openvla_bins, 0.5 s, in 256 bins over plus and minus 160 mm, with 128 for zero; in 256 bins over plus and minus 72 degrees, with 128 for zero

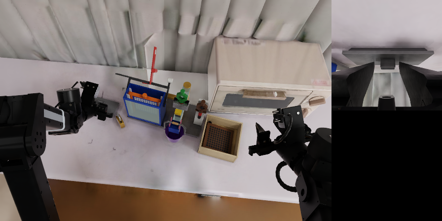R 261 38 633, -19 -50 85, -98 18 -11, 48. L -249 -20 920, 21 -25 95, -95 -26 14, 42. Camera 822, 0 -48 -87

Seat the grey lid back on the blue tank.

128 128 128 128 128 128 147 128 128 128 128 128 128 0
